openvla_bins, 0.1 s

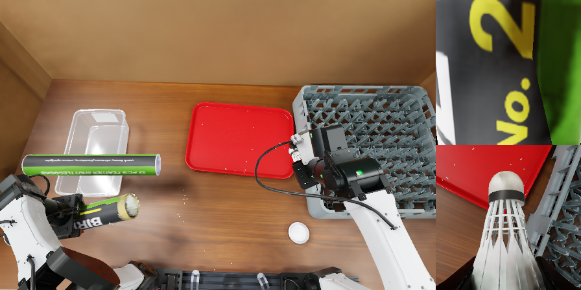R 240 61 688, 2 1 100, 92 -40 -1, 41. L -402 218 725, 5 41 91, -16 -90 41, 68. Camera 891, 1 -41 -91

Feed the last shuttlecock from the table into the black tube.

120 126 128 128 125 119 102 128 128 128 128 128 128 75
